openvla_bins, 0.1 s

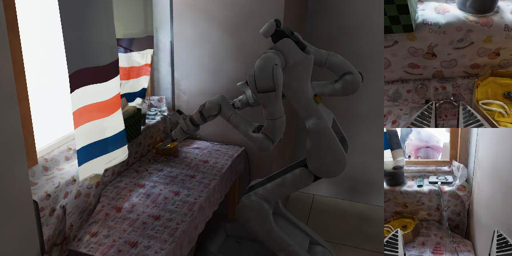R 135 -105 2125, -85 22 48, 40 -32 86, 119. L -145 88 1999, -66 50 57, 48 -31 82, 28. Camera 847, 0 -94 -34

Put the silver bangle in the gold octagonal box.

128 128 128 128 128 128 253 127 133 128 128 127 127 64
